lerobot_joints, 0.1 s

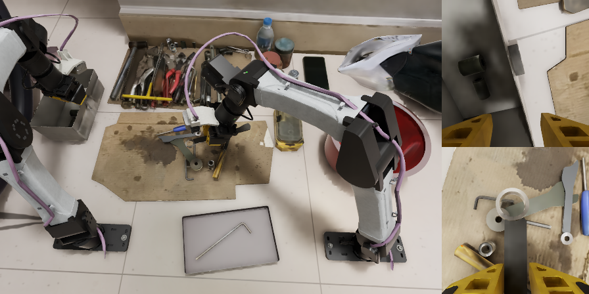R joints 49 123 107 -57 -26 -56, 259 53 116, -15 49 -86, 95 33 2, 19. L joints 17 112 100 -75 3 30, 368 464 127, 6 -3 -100, -24 -97 1, 37. Camera -83 -6 722, 46 4 -89, 4 -100 -2
{"right_j1.pos": 49.4, "right_j2.pos": 123.0, "right_j3.pos": 107.5, "right_j4.pos": -57.0, "right_j5.pos": -25.6, "right_j6.pos": -55.7, "right_grip.pos": 20, "left_j1.pos": 16.8, "left_j2.pos": 112.1, "left_j3.pos": 99.7, "left_j4.pos": -74.8, "left_j5.pos": 2.6, "left_j6.pos": 30.5, "left_grip.pos": 39}

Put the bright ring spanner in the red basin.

{"right_j1.pos": 46.1, "right_j2.pos": 115.8, "right_j3.pos": 100.8, "right_j4.pos": -55.8, "right_j5.pos": -26.4, "right_j6.pos": -57.1, "right_grip.pos": 0, "left_j1.pos": 13.0, "left_j2.pos": 106.0, "left_j3.pos": 93.2, "left_j4.pos": -71.7, "left_j5.pos": 4.2, "left_j6.pos": 34.7, "left_grip.pos": 39}
